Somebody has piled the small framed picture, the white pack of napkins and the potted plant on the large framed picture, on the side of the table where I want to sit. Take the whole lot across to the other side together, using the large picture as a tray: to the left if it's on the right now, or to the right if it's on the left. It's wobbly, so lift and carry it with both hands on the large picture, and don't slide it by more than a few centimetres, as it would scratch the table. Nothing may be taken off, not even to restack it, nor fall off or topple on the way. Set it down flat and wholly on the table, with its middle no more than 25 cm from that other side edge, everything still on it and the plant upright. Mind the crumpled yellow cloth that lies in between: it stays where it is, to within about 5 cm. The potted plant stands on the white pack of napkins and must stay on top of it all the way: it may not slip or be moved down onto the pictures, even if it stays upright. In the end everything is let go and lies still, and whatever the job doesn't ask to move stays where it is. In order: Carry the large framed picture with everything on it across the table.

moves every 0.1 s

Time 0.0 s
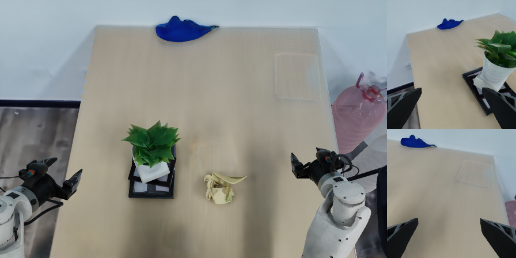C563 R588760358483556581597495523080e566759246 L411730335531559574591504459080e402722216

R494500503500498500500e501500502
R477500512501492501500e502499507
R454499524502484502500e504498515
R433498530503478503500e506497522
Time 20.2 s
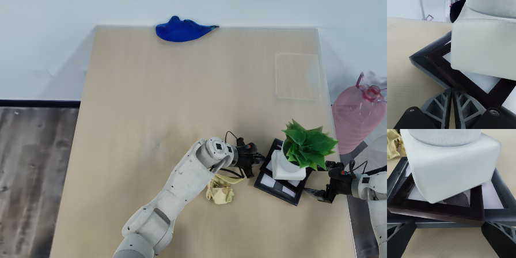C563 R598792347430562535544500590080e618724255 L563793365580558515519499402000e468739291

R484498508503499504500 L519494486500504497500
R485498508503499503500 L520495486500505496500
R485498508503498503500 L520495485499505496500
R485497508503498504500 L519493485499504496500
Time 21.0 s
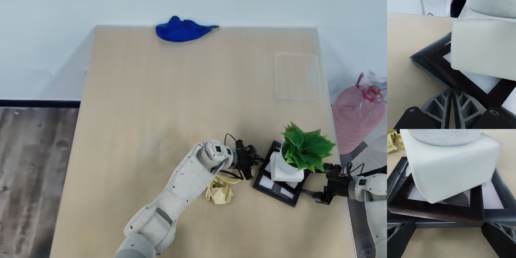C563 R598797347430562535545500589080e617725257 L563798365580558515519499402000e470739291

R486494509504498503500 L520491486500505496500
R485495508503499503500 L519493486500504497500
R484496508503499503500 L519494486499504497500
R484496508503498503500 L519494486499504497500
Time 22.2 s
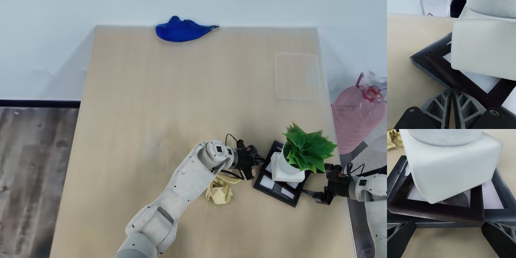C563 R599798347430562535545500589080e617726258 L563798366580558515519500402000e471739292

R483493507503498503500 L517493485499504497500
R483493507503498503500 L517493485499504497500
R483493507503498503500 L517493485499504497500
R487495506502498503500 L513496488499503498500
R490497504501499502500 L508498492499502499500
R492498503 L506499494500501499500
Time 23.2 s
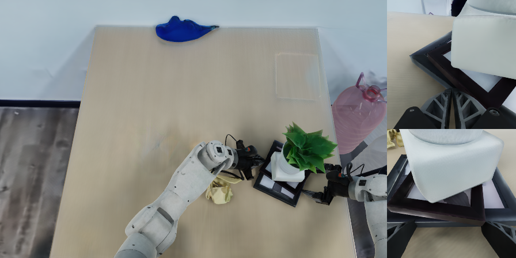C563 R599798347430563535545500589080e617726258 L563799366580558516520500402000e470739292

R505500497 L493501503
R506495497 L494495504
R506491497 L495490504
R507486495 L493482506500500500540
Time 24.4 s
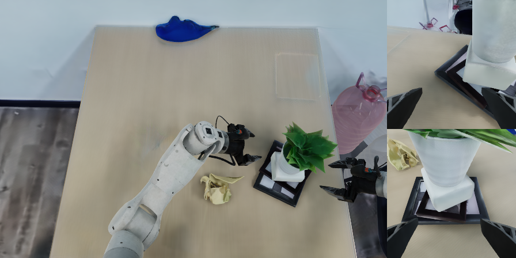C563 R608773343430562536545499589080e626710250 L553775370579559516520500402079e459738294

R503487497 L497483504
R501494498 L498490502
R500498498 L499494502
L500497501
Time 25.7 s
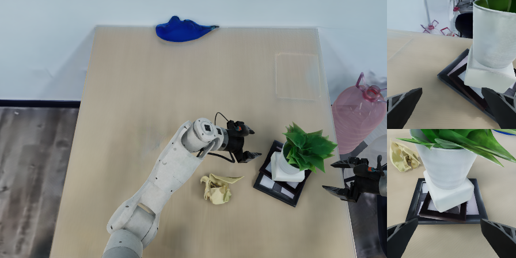C563 R609771342430563535545500589080e627708249 L553772371579559516520500402079e459737295

hold
hold
hold
hold
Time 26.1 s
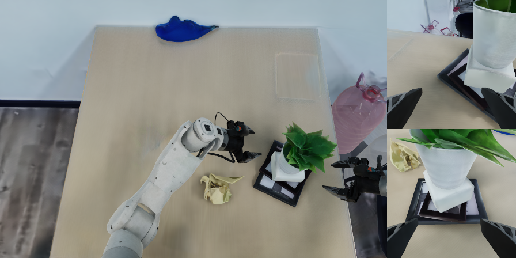C563 R609771342430563535545500589080e627708249 L553772371579559516520500402079e459737295

hold
hold
hold
hold
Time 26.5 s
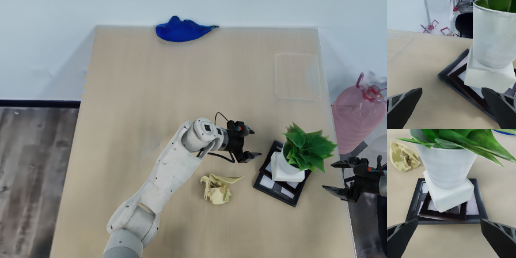C563 R609771342430563535545500589080e627708249 L553772371579559516520500402079e459737295

done
